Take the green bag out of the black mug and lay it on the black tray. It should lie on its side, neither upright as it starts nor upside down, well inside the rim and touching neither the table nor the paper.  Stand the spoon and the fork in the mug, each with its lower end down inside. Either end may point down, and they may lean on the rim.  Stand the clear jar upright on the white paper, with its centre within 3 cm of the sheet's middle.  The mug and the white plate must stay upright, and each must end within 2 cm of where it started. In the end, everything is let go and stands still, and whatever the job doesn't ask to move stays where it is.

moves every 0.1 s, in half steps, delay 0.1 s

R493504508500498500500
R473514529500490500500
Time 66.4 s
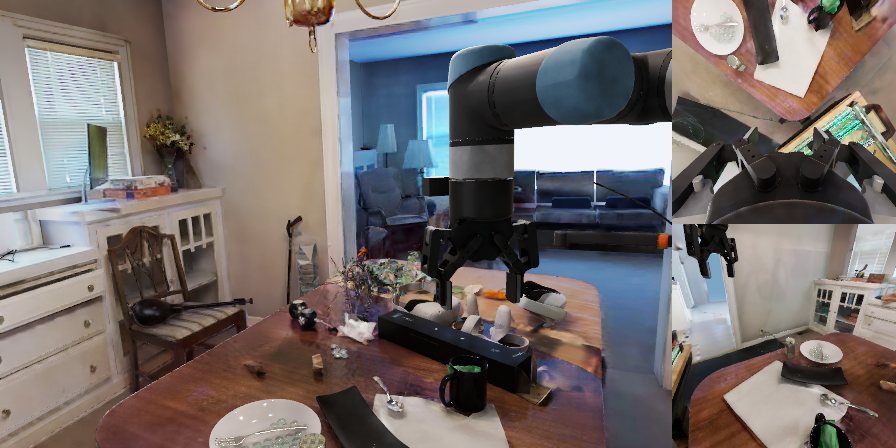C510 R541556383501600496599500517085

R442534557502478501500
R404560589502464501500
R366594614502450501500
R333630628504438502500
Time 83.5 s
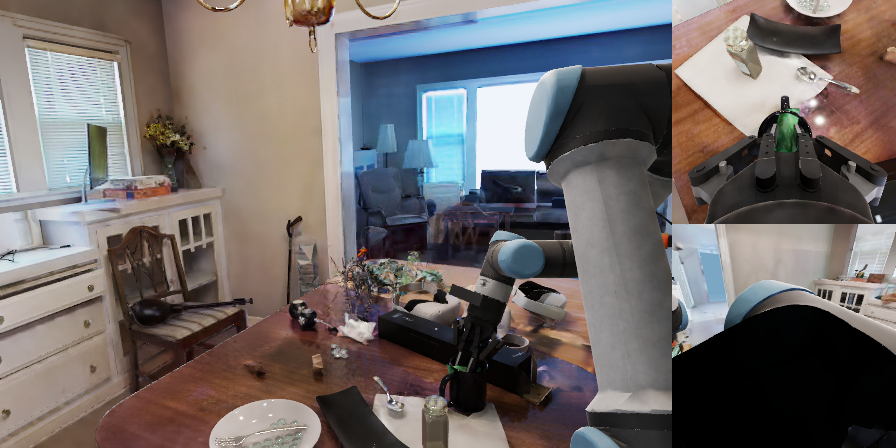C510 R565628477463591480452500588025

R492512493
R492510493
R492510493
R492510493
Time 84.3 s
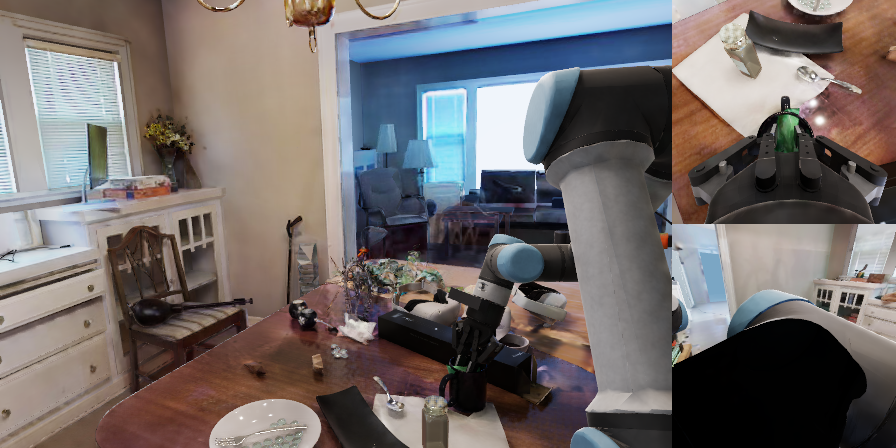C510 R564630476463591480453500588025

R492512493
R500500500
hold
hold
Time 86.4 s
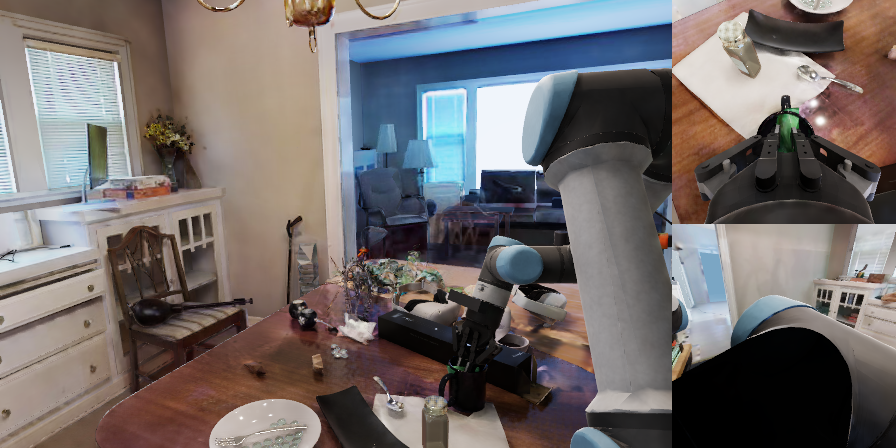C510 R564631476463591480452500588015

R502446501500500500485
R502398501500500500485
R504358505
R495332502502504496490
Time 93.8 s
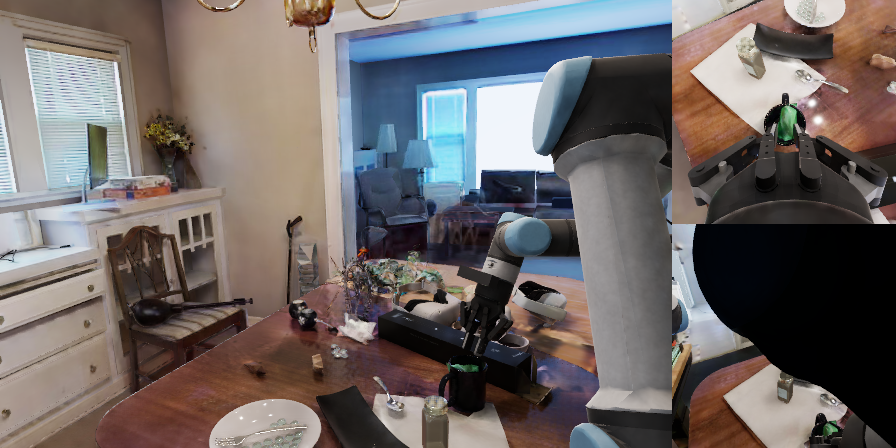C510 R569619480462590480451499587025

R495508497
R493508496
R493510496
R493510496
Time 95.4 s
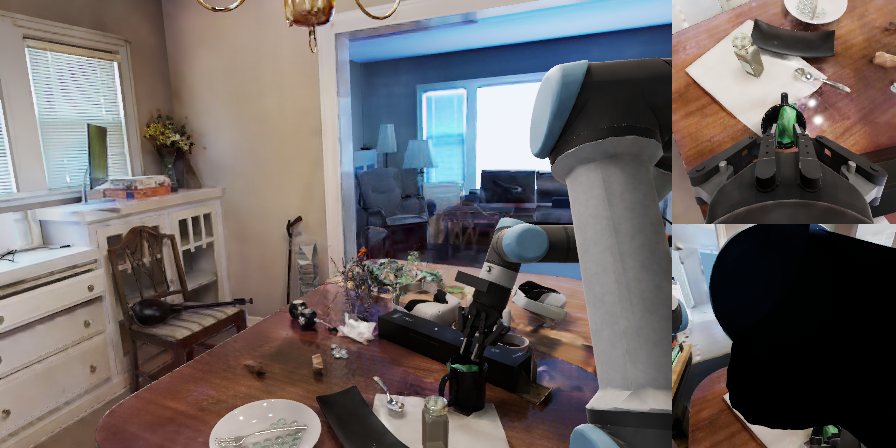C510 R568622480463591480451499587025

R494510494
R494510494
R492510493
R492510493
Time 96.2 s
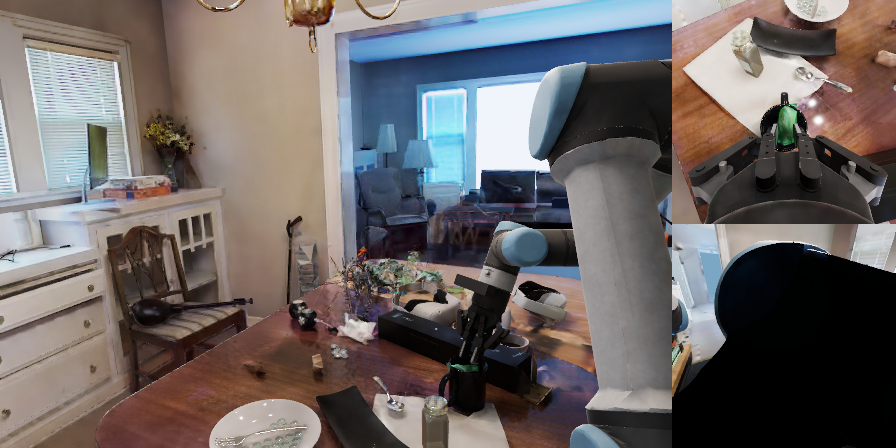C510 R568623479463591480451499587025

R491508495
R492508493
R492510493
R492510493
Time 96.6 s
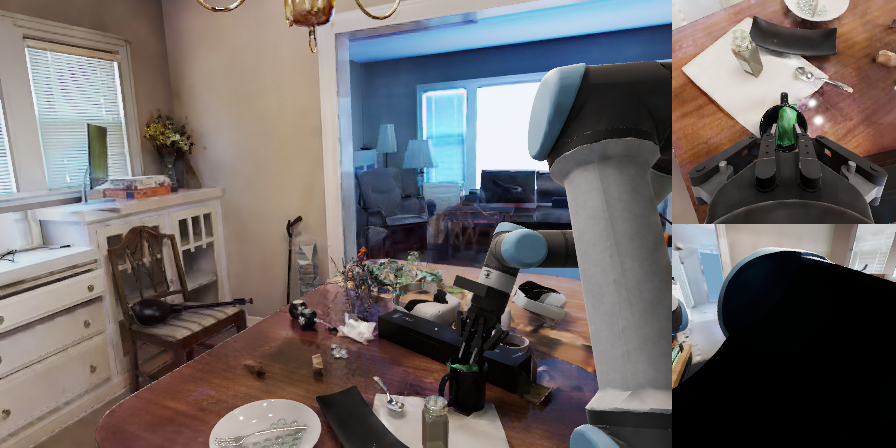C510 R567624479463591480451499587025

R492510493
R492510493
R494508494
R494508494
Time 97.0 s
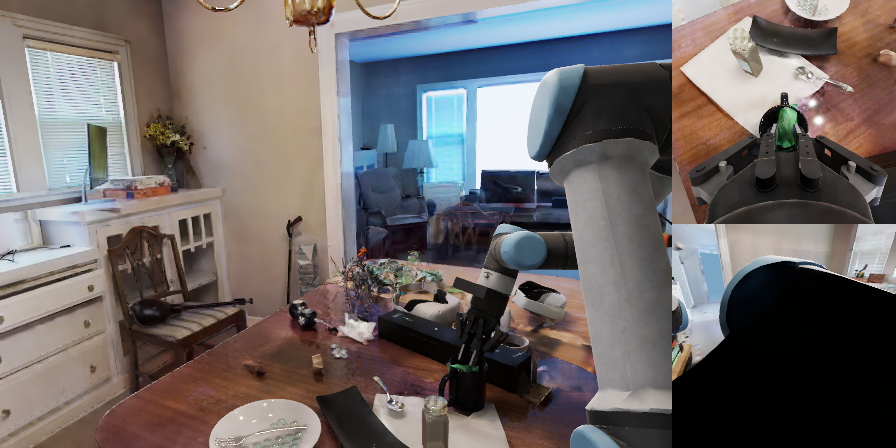C510 R567625479463591480451499587025

R494508494
R492510493
R492510493
R492510493
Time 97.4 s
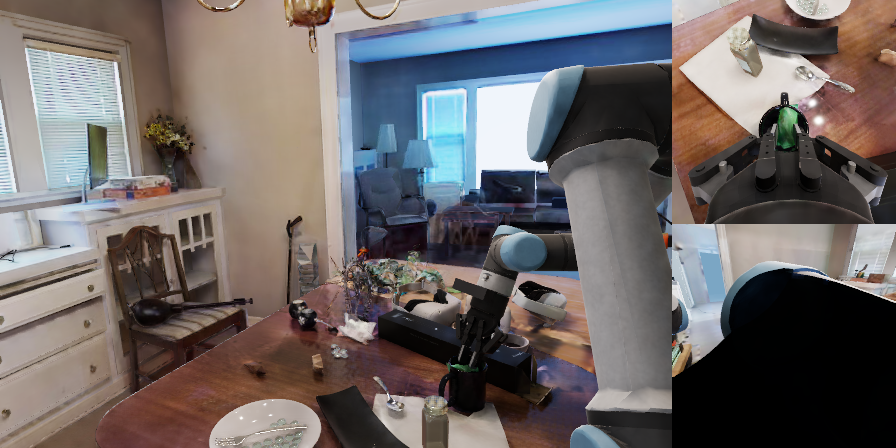C510 R567626479463591480451499587025

R491510495
R491510495
R491508495
R492508493
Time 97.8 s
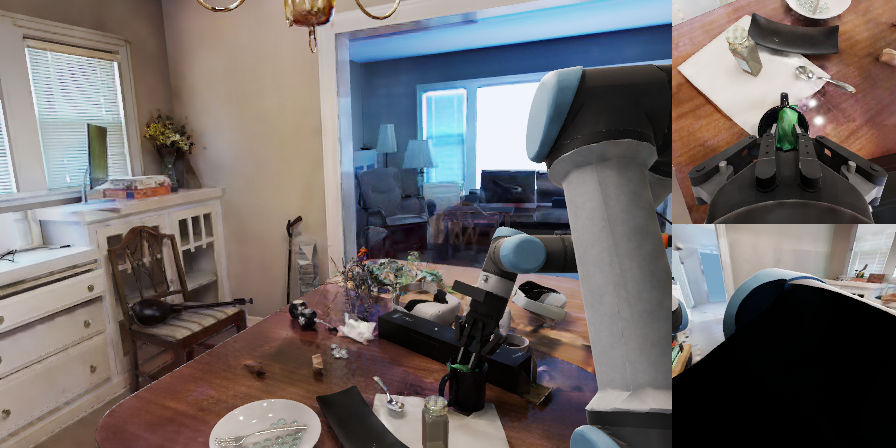C510 R566627479463591480451499587025

R492508493
R493510492
R493510492
R493510492
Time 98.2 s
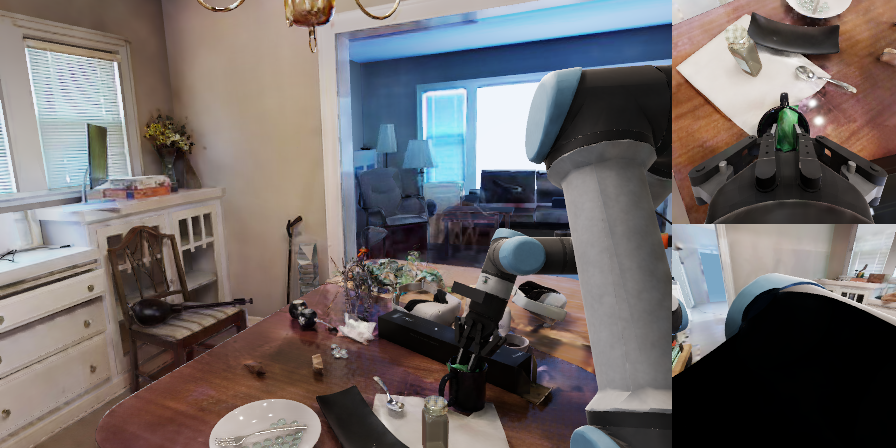C510 R566627478463591480451499587025

R494510494
R494508494
R494508494
R495508493
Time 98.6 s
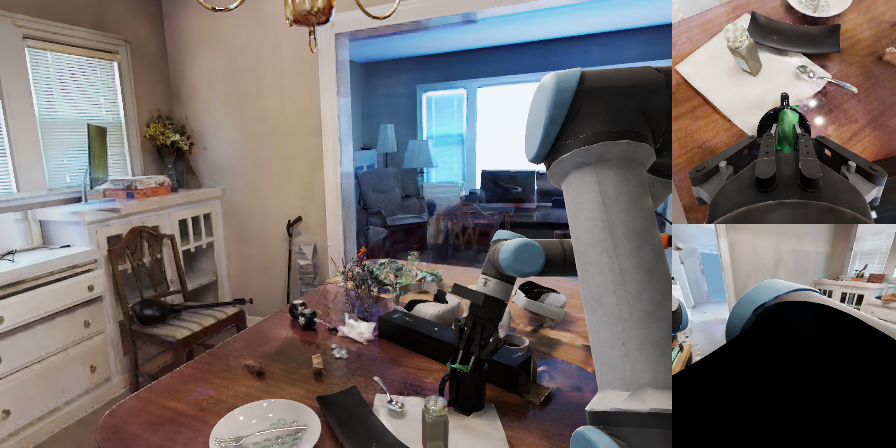C510 R566628478463591480451499587025

R493510492
R495508493
R493508492
R493508492
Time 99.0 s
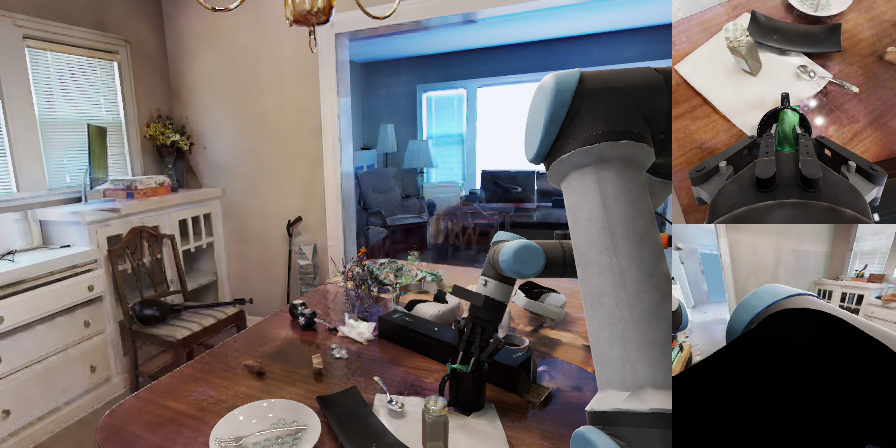C510 R566629478463591480451499587025

R493508492
R493510492
R495508493
R494506494
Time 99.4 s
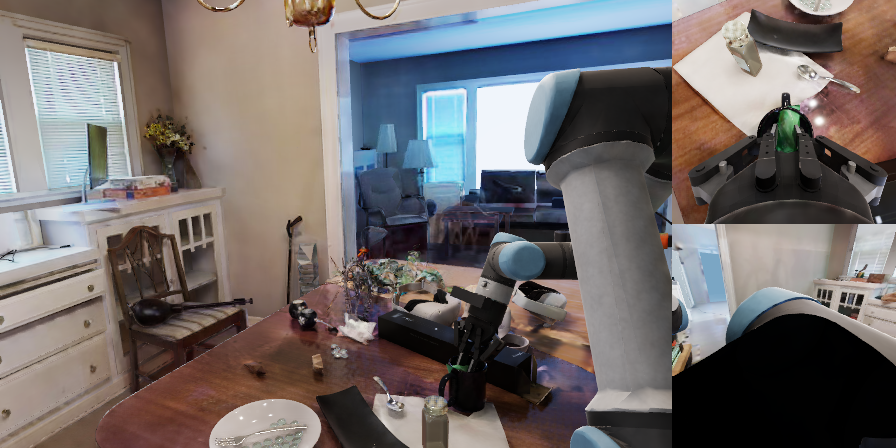C510 R565630477463591480451499587025

R500500500
hold
hold
hold
hold
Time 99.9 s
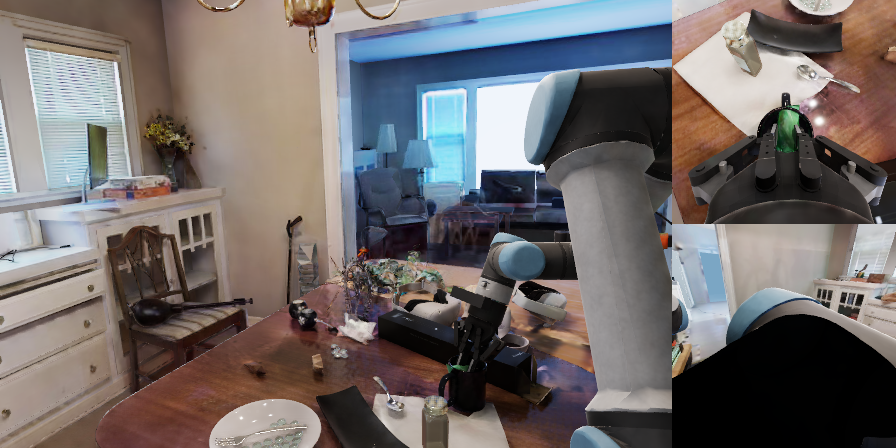C510 R565630478463591480451499587025

hold
R498502499500500500495
R496504498500502500495
R496504498500502500495
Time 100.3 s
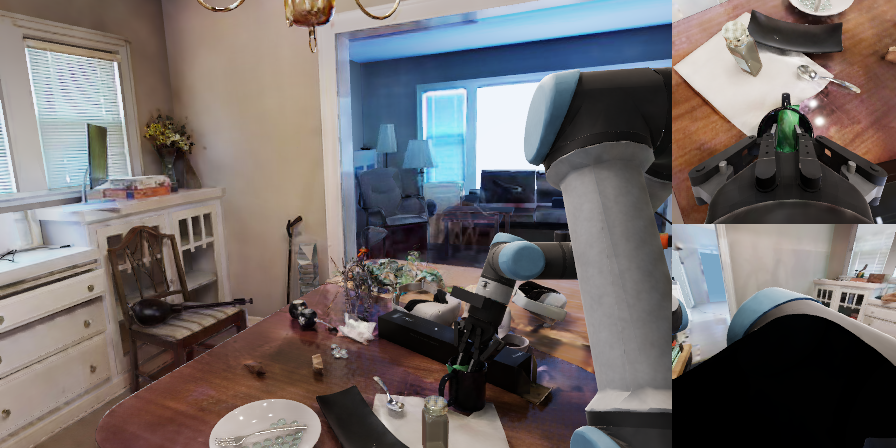C510 R565630477463590480451499587025

R495506497
R494506494
R494506494
R494506494
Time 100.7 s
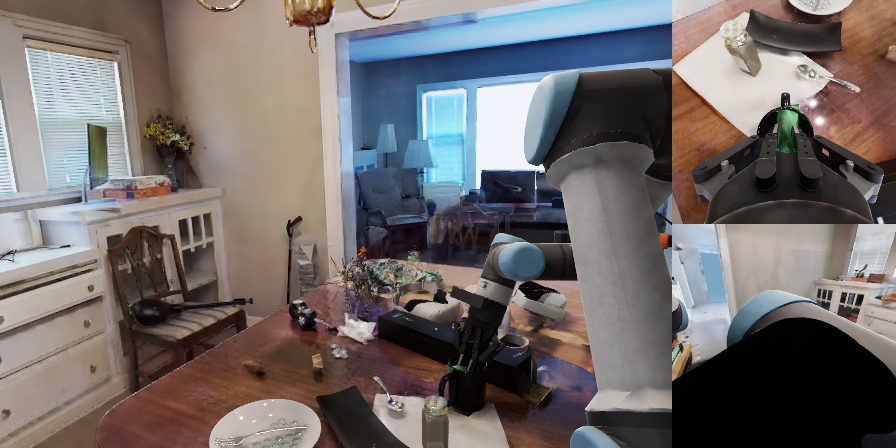C510 R565630478462590480452499588020

R500500500
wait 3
R498500499
R496502498
R495502497
R493502496
R493504496
R491504495
R491506495
R489506494
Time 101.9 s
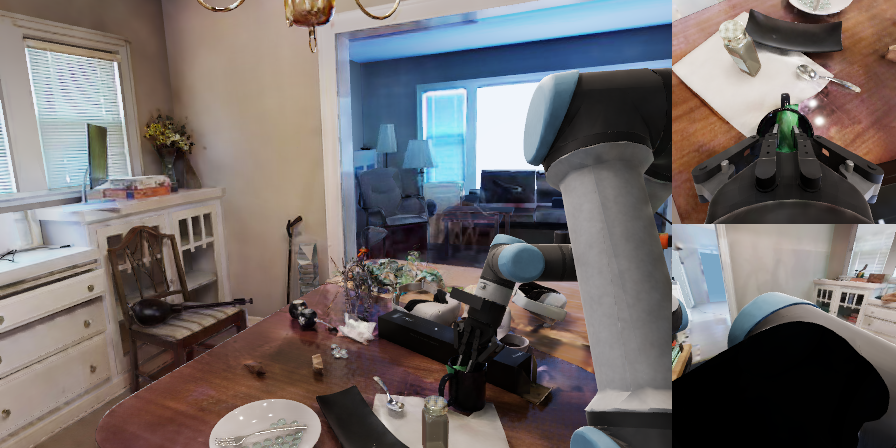C510 R565630477462590480452499588020

R491506495
R492506493
R494504494
R494504494
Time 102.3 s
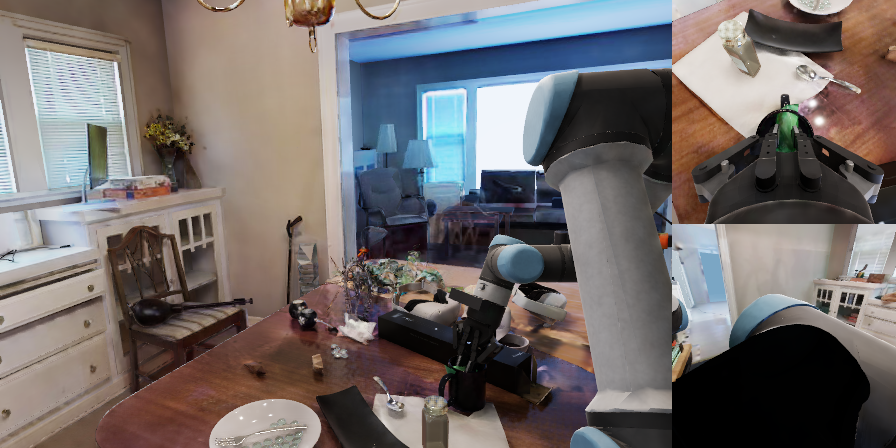C510 R564631477462591480452499588020

R496504495
R496504495498500499480
R496504495498500499480
R496502498498500499480
hold
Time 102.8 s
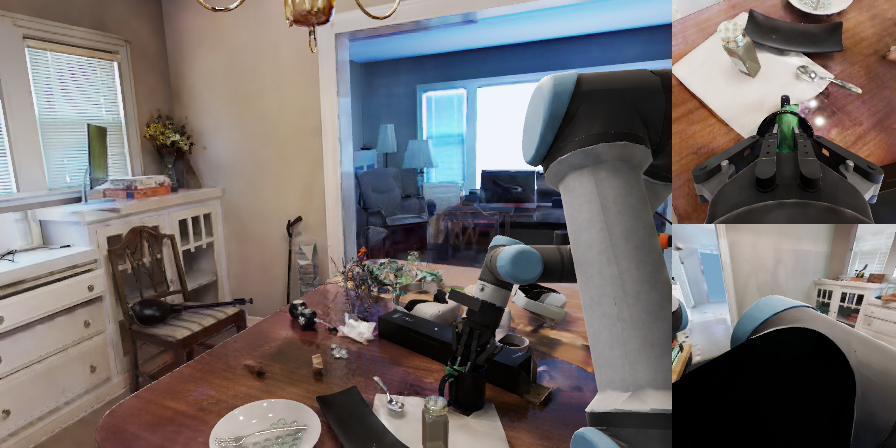C510 R564631477462590480452499588018

R498500499500500500484
R500500500500500500484
R502500501500500500484
hold
R504474502
R505450503
R505410503
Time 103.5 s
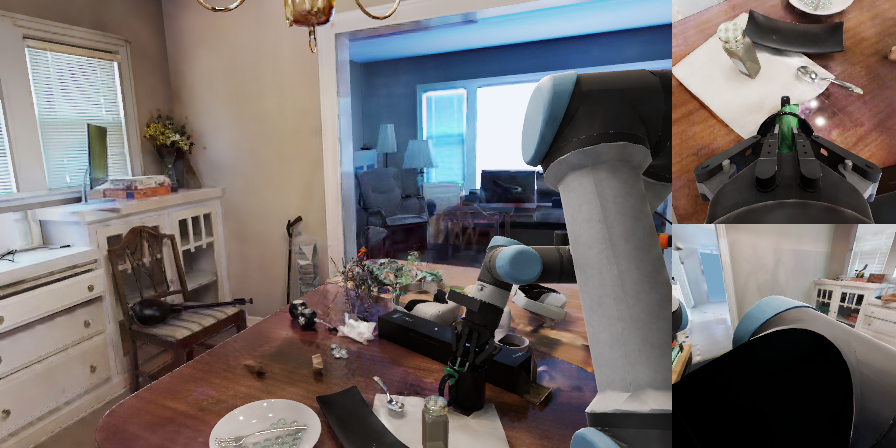C510 R563631476463590479452500588016

R506374506
R506344506
R506324506
R506358506
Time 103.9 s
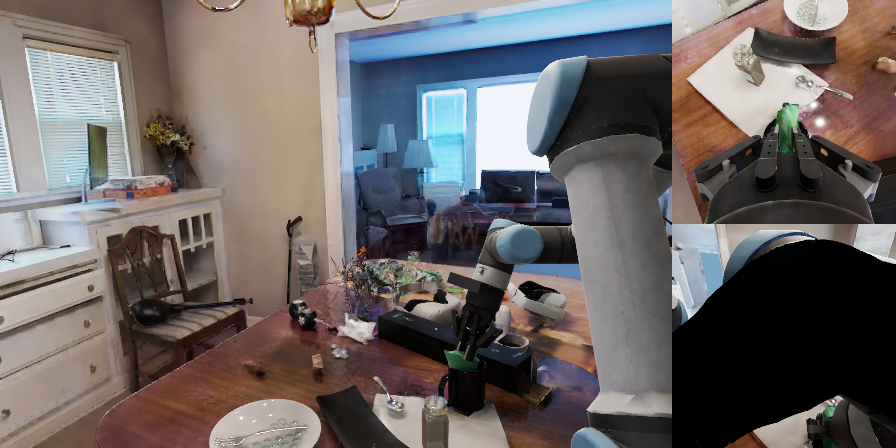C510 R563619476463590479452501588016

R487368500501506494490
R468376496499512488490
R450394491497518485490
R439408490496520482490
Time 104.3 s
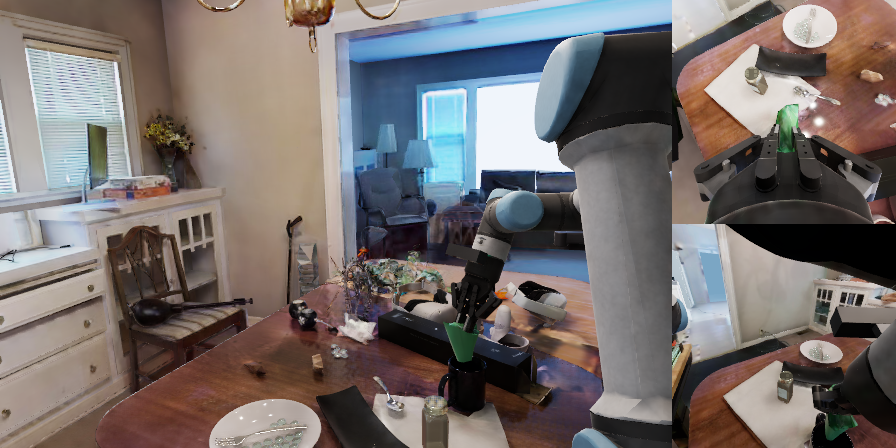C510 R562603476464591479454502589016

R450434491497516485490
R466454495499510490490
R480470498501506494490
R490480501
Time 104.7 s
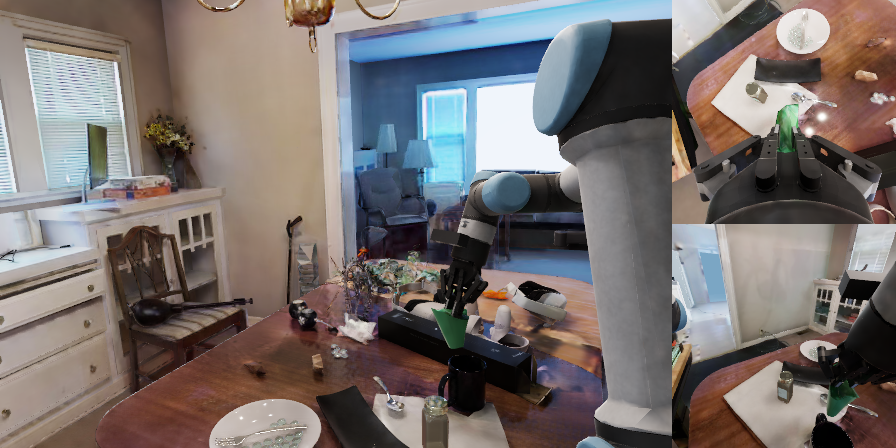C510 R556595475468592479460507591016

R496484503
R498488504
R500488504
R501492503
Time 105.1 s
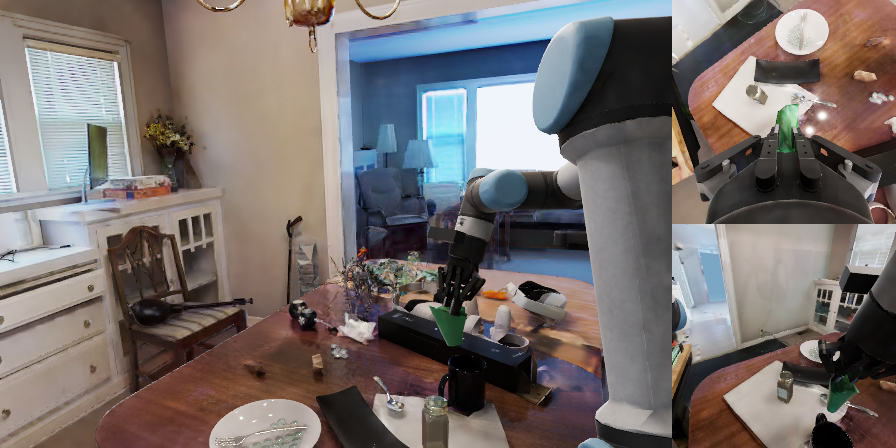C510 R555594474469593479461507592016

R501496503
hold
hold
hold
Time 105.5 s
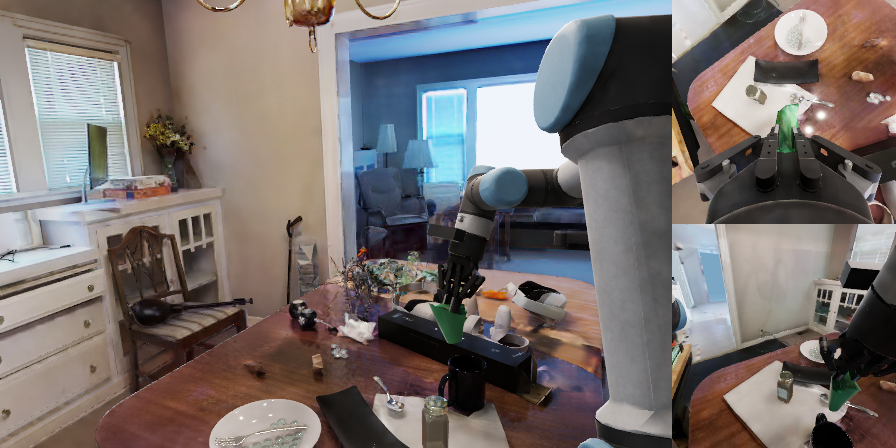C510 R555593475469593480461506592016

hold
R498506499
R494514499503494499490
R482528499510486499490
R470544497515474497490
R455564494523464494490
R441580491529452493490
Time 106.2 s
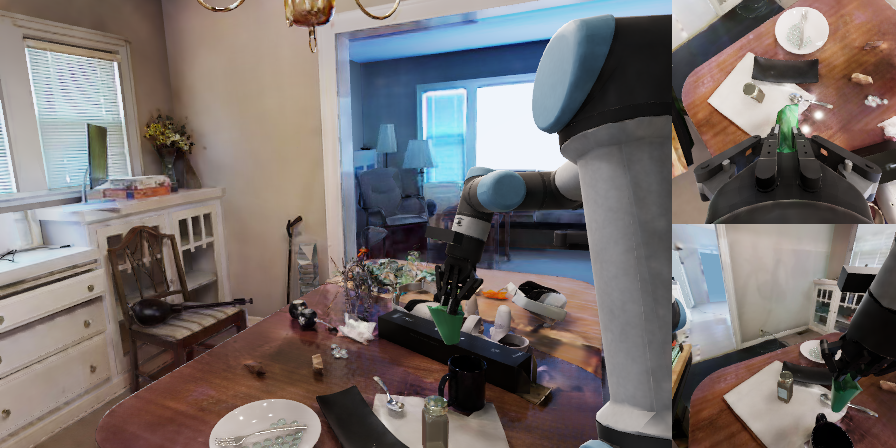C510 R553595475471594483456503590016

R428592486534444491490
R417600480538436489490
R408606473543428487490
R401608465546422486490
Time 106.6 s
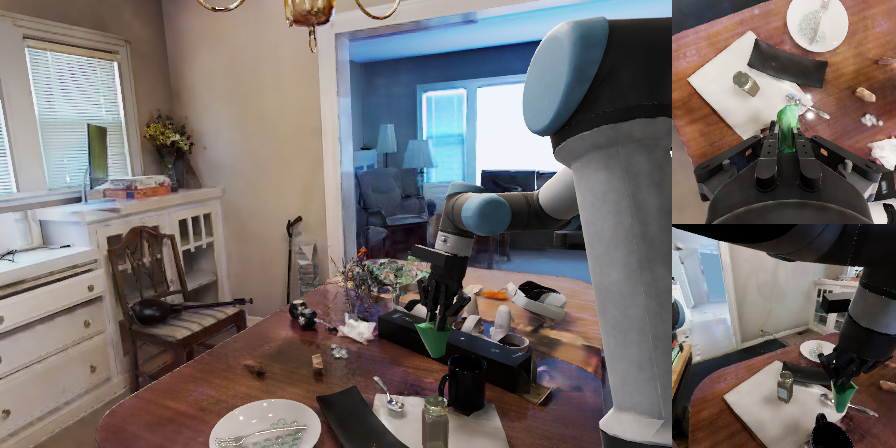C510 R545604475477597491438492578016

R395606455549418485490
R393602445552416483490
R395594434552414483490
R396584423553416481490
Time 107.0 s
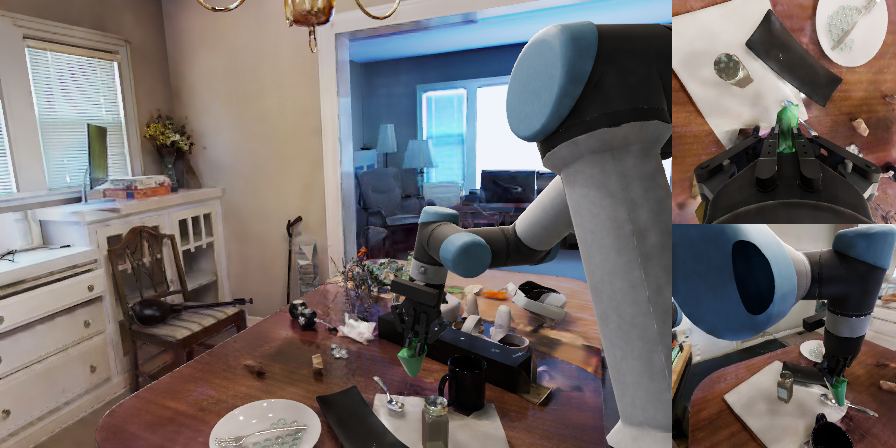C510 R533616471483598505415483550016

R400574416552416480490
R406564408552420480490
R414552406550424479490
R423542402549428481490
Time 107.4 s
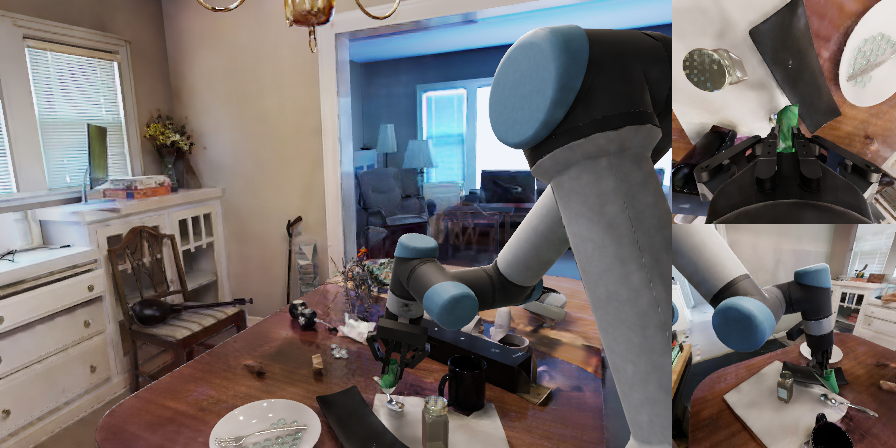C510 R521624462486596523402483514016

R434532403546434482490
R444524406542442482490
R454516414536448483490
R465512422531458485490
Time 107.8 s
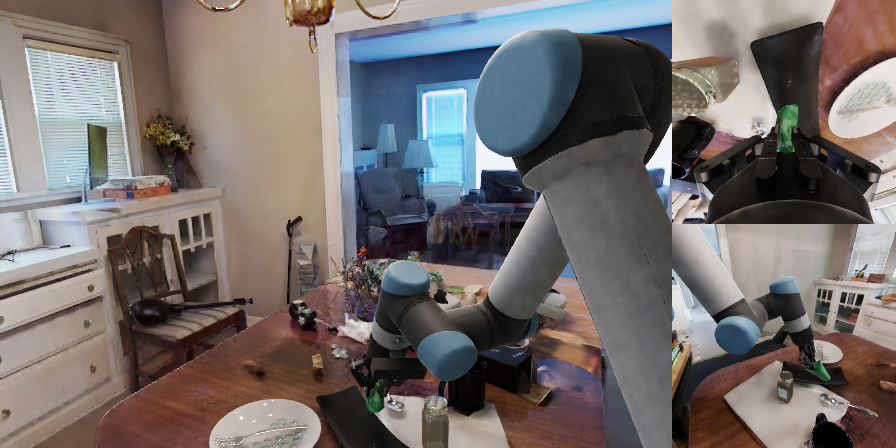C510 R512628452485591538402491483016

R473508436525466488490
R484508450518476492490
R491508466510484494490
R496508478505490496490
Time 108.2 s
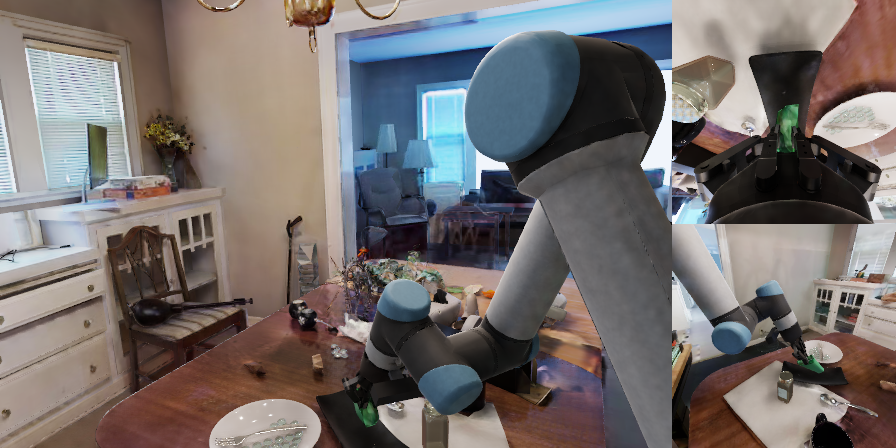C510 R508628444483587546405498468016

R499508486
R501510489
R502510492
R502508492
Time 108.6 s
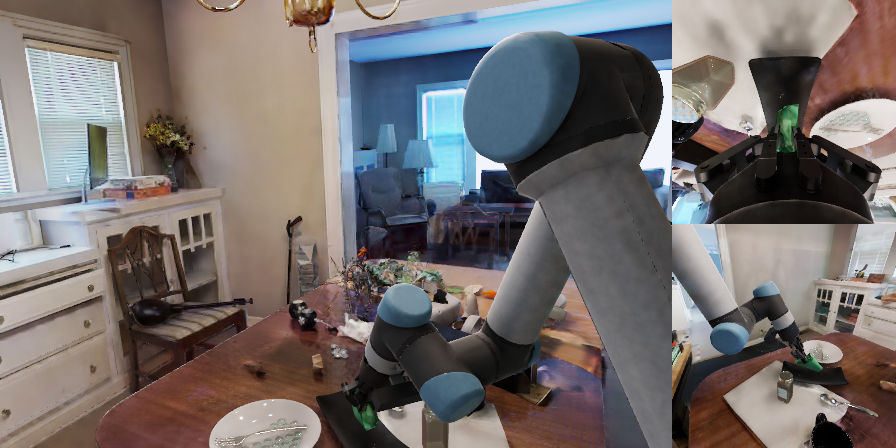C510 R508628443482586547406500465016

R501506494
R501504498
hold
hold
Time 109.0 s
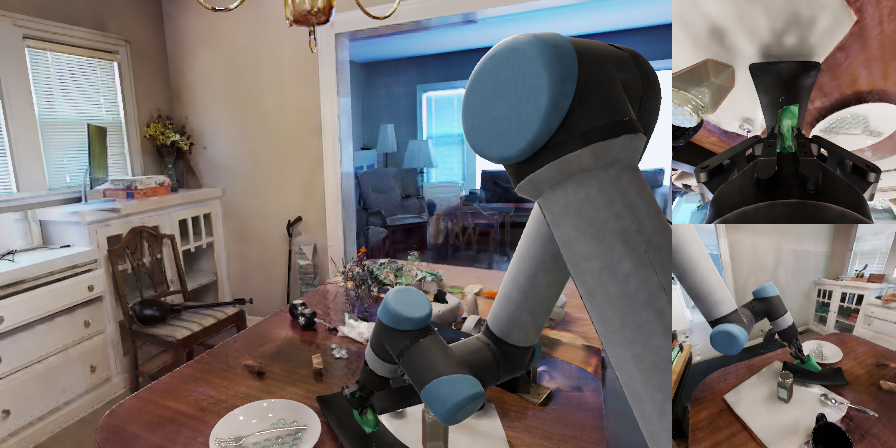C510 R508629442482587547407500464016

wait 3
R499508502
R499518502
R499528502
R499536502
R499532502
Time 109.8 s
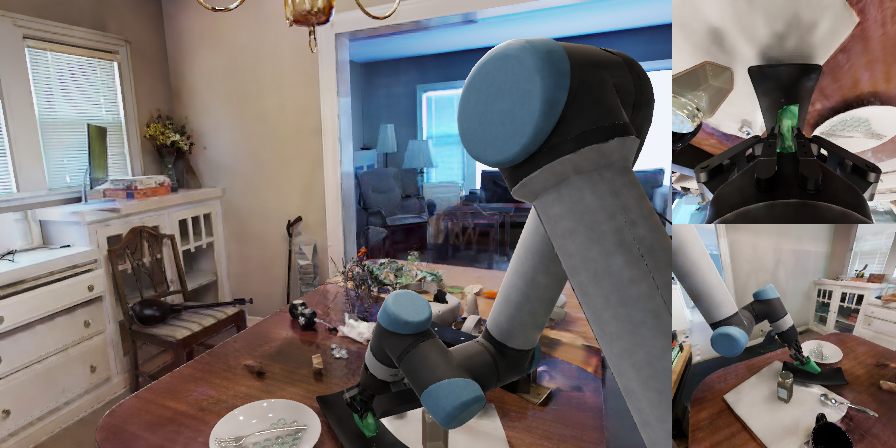C510 R508631441483587546407500464016

R498526504
R498516504
R498508504
R498502504502502501530
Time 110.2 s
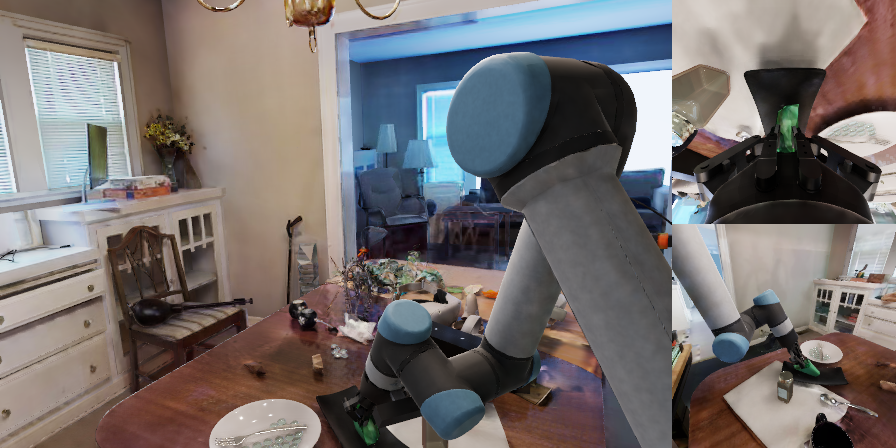C510 R508635441483587546407500465016

R498500504502502501530
R499498502502500501530
R499498502502500501530
R500498500500500500527
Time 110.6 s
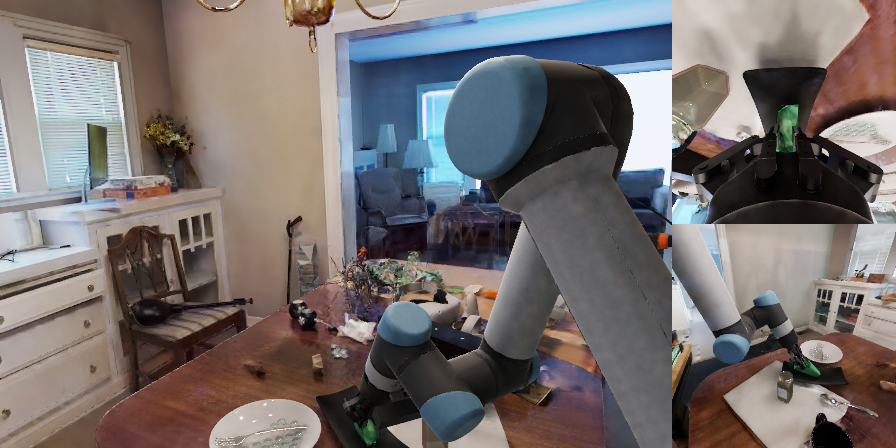C510 R508635442483587547406500465026

R500498500500500500512
hold
hold
hold
